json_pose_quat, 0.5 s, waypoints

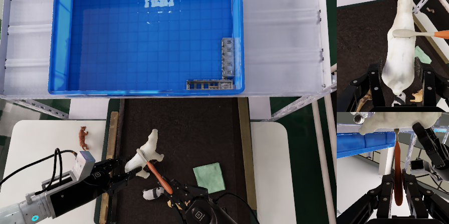R 394 75 315, 58 81 6, -80 58 -16, 13. L 433 181 238, 45 -66 -60, -52 -74 43, 50. Camera 446 8 895, 23 11 -97, 7 -99 -10
{"right": {"position": [0.394, 0.075, 0.315], "rotation": [0.673, -0.363, 0.581, 0.278], "gripper": 0.013}, "left": {"position": [0.433, 0.181, 0.238], "rotation": [0.313, 0.875, -0.183, 0.322], "gripper": 0.050}}

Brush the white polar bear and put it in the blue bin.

{"right": {"position": [0.396, 0.074, 0.316], "rotation": [0.672, -0.363, 0.582, 0.280], "gripper": 0.000}, "left": {"gripper": 0.010}}
